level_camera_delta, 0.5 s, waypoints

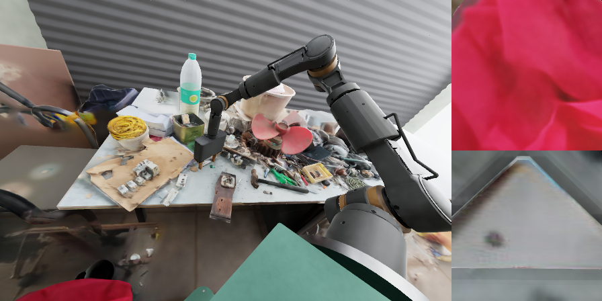R 17 497 500, 0 100 -1, 67 0 74, 72. L -532 855 -80, -39 81 43, 72 -3 69, 72. Base. Head -42 45. Camera 511, 13 63 77, 98 -21 0

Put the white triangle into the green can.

R501501502500500500488 E501500
